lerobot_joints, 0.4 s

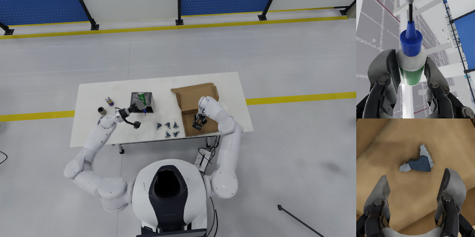R joints 7 -67 -48 -52 -107 -41 -53, 466 -238 54, -23 16 -96, 58 81 0, 73. L joints 36 -33 -32 -88 130 32 34, 509 138 384, 37 -92 15, 50 6 -86, 36. Camera 2 -45 1335, 38 -3 -93, -8 -100 -1
{"right_j1.pos": 6.6, "right_j2.pos": -67.2, "right_j3.pos": -48.2, "right_j4.pos": -51.7, "right_j5.pos": -106.8, "right_j6.pos": -41.1, "right_j7.pos": -53.2, "right_grip.pos": 61, "left_j1.pos": 35.7, "left_j2.pos": -32.8, "left_j3.pos": -32.2, "left_j4.pos": -87.9, "left_j5.pos": 130.0, "left_j6.pos": 31.7, "left_j7.pos": 33.5, "left_grip.pos": 30}

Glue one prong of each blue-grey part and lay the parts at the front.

{"right_j1.pos": 0.0, "right_j2.pos": -70.5, "right_j3.pos": -48.0, "right_j4.pos": -43.1, "right_j5.pos": -106.3, "right_j6.pos": -38.6, "right_j7.pos": -53.8, "right_grip.pos": 61, "left_j1.pos": 35.7, "left_j2.pos": -32.8, "left_j3.pos": -32.2, "left_j4.pos": -87.9, "left_j5.pos": 130.0, "left_j6.pos": 31.7, "left_j7.pos": 33.5, "left_grip.pos": 19}
